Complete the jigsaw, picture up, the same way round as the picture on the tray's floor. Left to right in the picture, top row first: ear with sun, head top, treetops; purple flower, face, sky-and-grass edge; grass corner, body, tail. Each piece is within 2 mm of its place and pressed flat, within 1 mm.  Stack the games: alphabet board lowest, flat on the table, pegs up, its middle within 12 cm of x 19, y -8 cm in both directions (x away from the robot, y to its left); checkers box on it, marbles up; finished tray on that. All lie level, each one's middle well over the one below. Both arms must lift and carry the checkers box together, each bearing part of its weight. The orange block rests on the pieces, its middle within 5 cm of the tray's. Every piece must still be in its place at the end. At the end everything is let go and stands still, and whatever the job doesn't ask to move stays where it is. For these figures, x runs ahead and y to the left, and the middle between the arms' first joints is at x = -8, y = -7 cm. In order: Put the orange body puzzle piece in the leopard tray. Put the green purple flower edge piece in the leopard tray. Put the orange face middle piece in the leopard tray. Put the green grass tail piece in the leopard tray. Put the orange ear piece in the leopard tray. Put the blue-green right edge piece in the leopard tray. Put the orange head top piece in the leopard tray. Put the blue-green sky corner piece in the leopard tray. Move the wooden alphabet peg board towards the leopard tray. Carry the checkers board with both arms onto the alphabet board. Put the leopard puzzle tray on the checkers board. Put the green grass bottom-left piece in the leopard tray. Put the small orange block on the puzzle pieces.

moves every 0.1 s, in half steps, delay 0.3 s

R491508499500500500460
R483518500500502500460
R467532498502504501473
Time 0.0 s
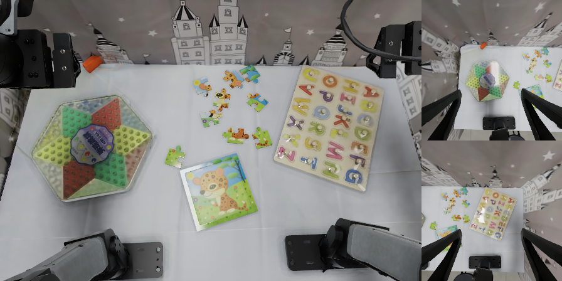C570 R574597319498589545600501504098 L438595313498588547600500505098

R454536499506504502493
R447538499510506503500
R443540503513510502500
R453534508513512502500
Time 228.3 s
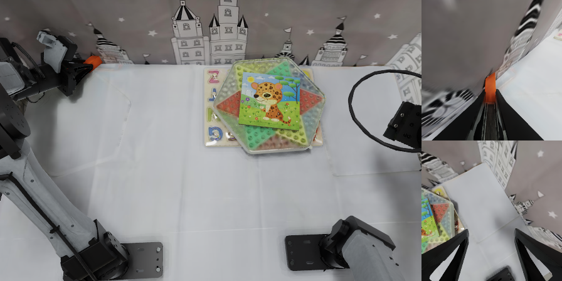C570 R597631304524586545588499453075 L421666365557549566575500434015

L494470505504498508490
L495456494506498509490
L498440482509498509504
L500422473510500507500
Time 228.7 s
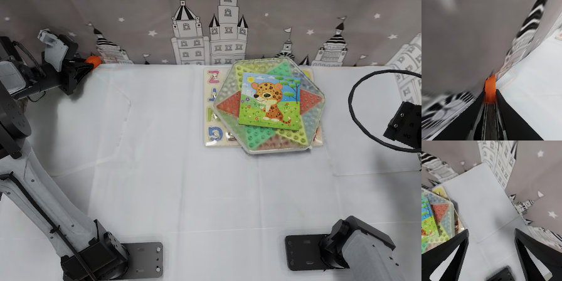C570 R597631304524586545588499453075 L422666366556550566576500435015

L500404473511502505500
L511384471512504504500
L519376460510504503500
L544394456509504501500
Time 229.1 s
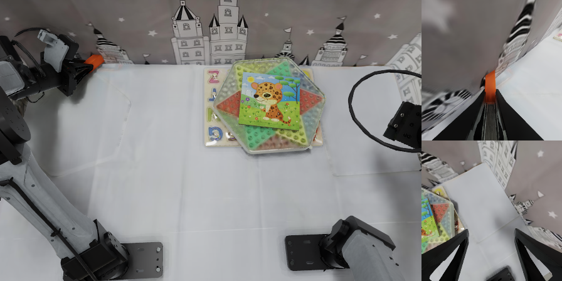C570 R597631304524586545588499453075 L422663363554552566577501436015

L563416457507504500500
L578438460506502499500
L588456470505502496500
L586460480508500499500
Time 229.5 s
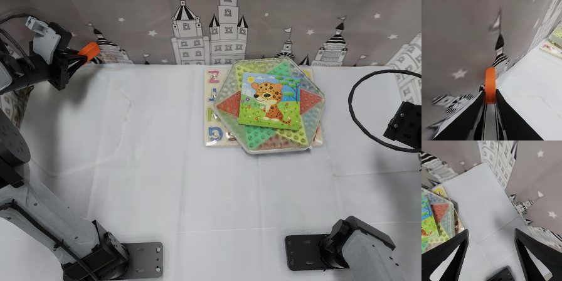C570 R597631304524586545588499453075 L426649358553552567576505436015

L580460489510500500500
L553460499513498499500
L552458500514498501500
L558460498514498501500
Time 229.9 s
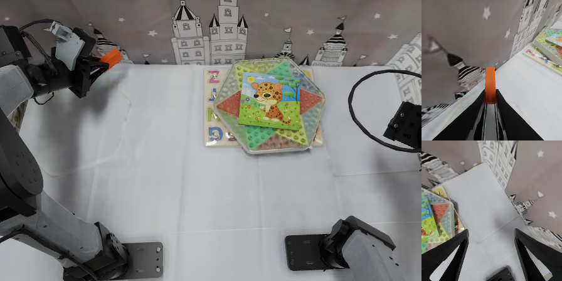C570 R597631304524586545588499453075 L441647352556554563575501434015

L573462491514498501500
L558460498514500501500
L554458500516498499500
L556460501516496499500
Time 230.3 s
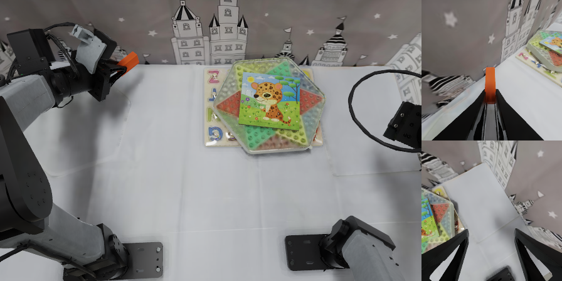C570 R597631304524586545588499453075 L452647349556555563575500434015

L572464493514496498490
L558460498516498499490
L553458501516496499504
L556458501516496499500
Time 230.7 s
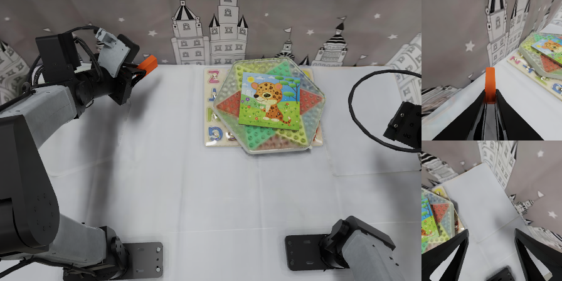C570 R597631304524586545588499453075 L463647347556555562574499433016

L572460495514496498500
L558460498515498496490
L553460501515496496490
L556460501515494496504
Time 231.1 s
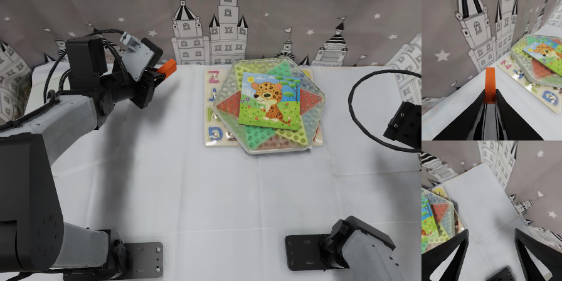C570 R597631304524586545588499453075 L475647345556556561574499433016

L574460497515496496500
L558458498516498494490
L553458501516494494490
L555458503516494494504
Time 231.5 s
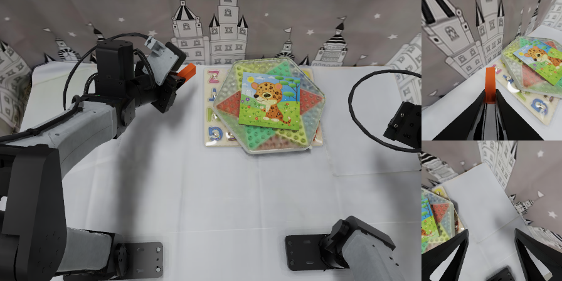C570 R597631304524586545588499453075 L486647342556557560574499432016

L576458498515496493500
L559458501515496493490
L555458505514494491490
L561460507513494492504
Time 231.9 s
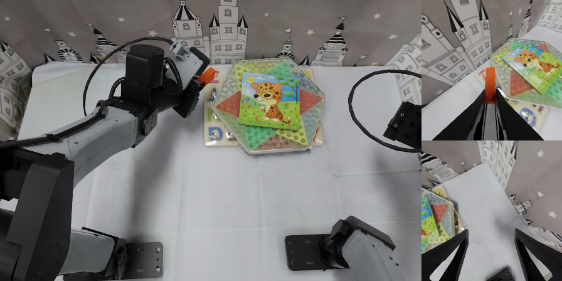C570 R597631304524586545588499453075 L497647340556557560573500432016

L577460506514494491500
L565460510514496491490
L561456514514494491490
L567452516514494491504
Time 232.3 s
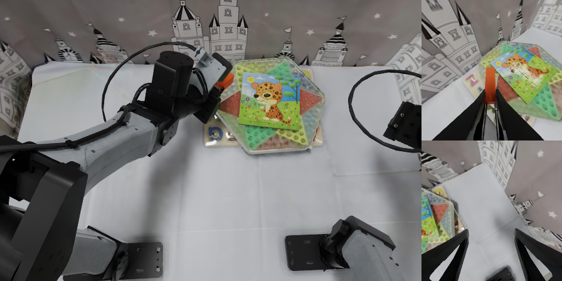C570 R597631304524586545588499453075 L508647336556557560573500432016

L584452514515496489500
L568456512514498488490
L561468512511496488490
L559474513511494488504
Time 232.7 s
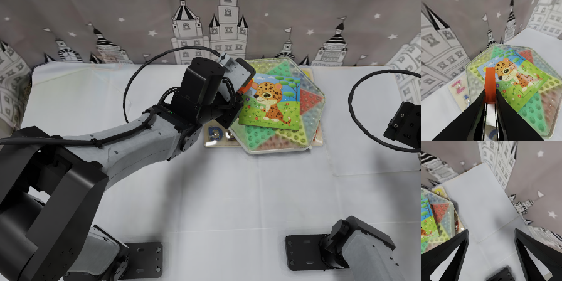C570 R597631304524586545588499453075 L519648334556558560573500431016

L567476514511494488500
L556470511512496487490
L532474521514496488490
L517480524515496486504
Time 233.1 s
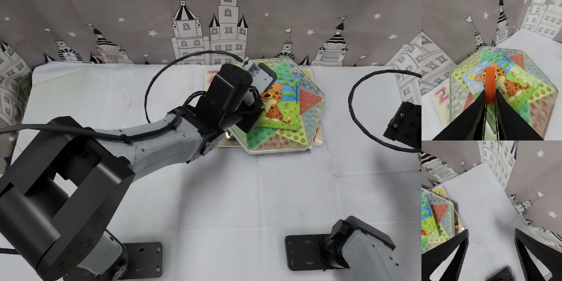C570 R597631304524586545588499453075 L529650332556558559573500431016

L514486525515496486500
L512488521512498487500
L510486517511498488490
L507482515510498490490
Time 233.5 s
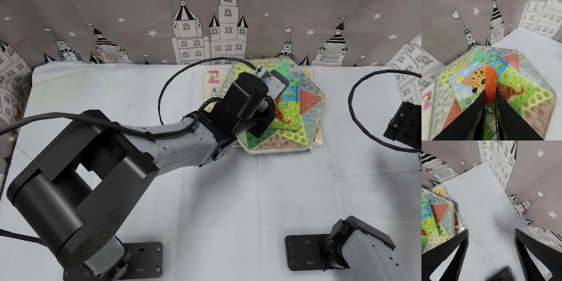C570 R597631304524586545588499453075 L534653331556558559573500432016

L505484514510500490504
L505488511510500490500
L503494510509500491490
L501498508509500491490
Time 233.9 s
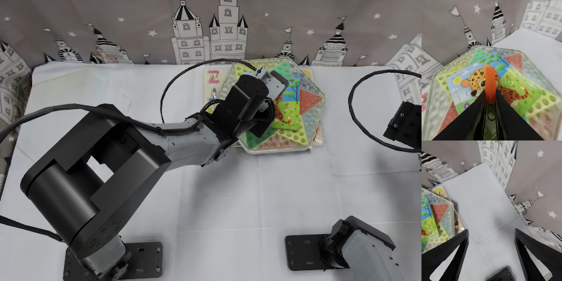C570 R597631304524586545588499453075 L535655332556557561574500432016

L501496506507500493504
L499496504506500495500
L498494503504500495490
L498494503
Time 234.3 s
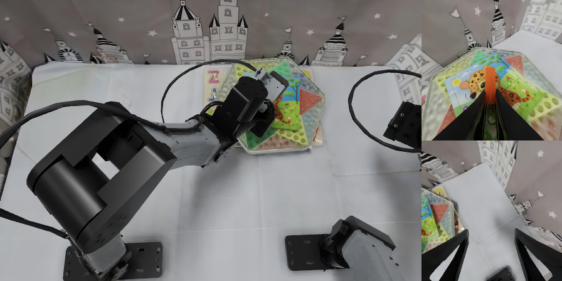C570 R597631304524586545588499453075 L535655333557554562574500432016

L498494503502500497504
L498494503
L499494502502500497490
L499494502
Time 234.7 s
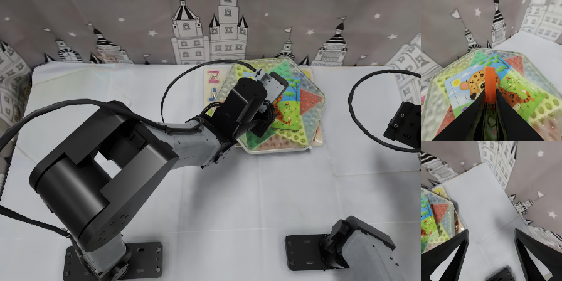C570 R597631304524586545588499453075 L535655333557553563574500433016

L502494501501502498504
L502494501
L502494501501502498490
L502494501
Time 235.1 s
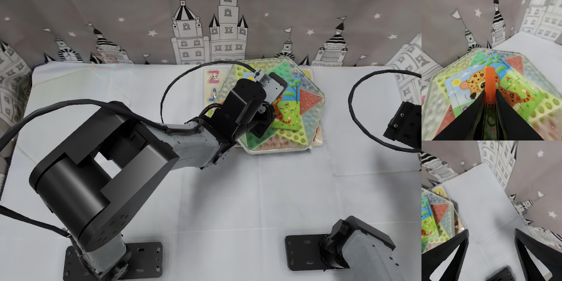C570 R597631304524586545588499453075 L535656333558552563574500433016

L500494503501500498504
L500494503
L500494503501500498490
L500494503
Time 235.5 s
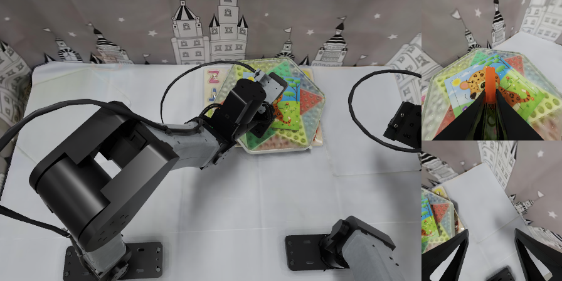C570 R597631304524586545588499453075 L535656333558552563574500433016

L502494501503500500504
L502494501
L502494501503500500490
L502496501
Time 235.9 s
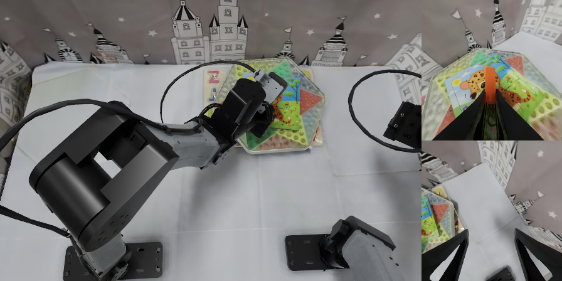C570 R597631304524586545588499453075 L535656333558552563574500433016

L502496501501500498504
hold
L500498500500500500490
hold
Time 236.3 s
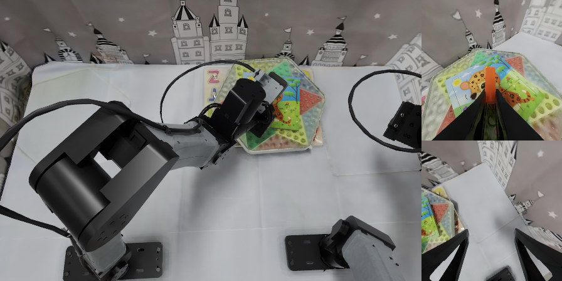C570 R597631304524586545588499453075 L535655333558552563574500433016

L500498500500500500504
L500506500
L500512500499500502490
L500512500
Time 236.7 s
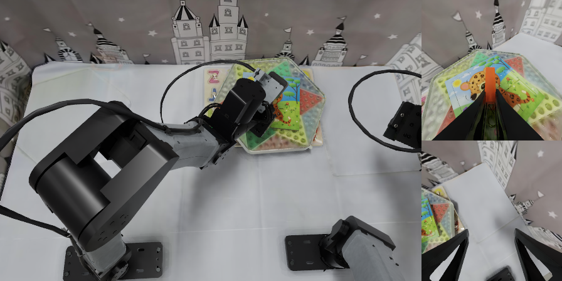C570 R597631304524586545588499453075 L535655333558552563574500433016

L498514499498500503504
L498514499
L498514499498500503490
L498514499
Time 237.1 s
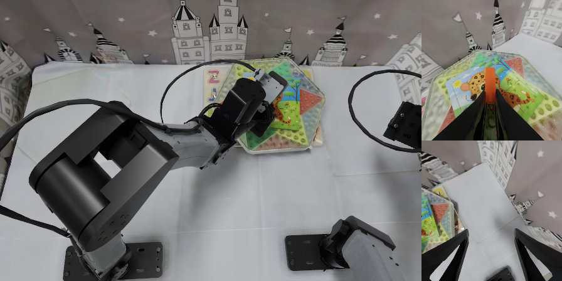C570 R597631304524586545588499453075 L535655334558551563574500433016

L498514499498500503504
L498514499
L498512499498500503490
L501506498
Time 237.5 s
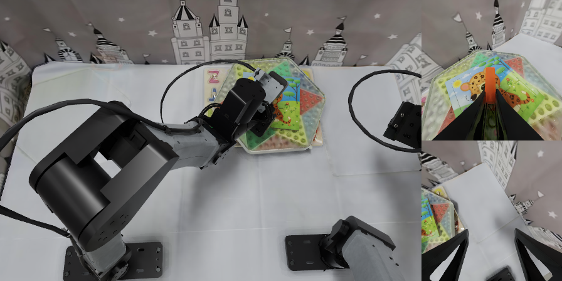C570 R597631304524586545588499453075 L535655334558551563574500433016

L500506497499500502504
L501506498
L501506498499500502490
L500506497
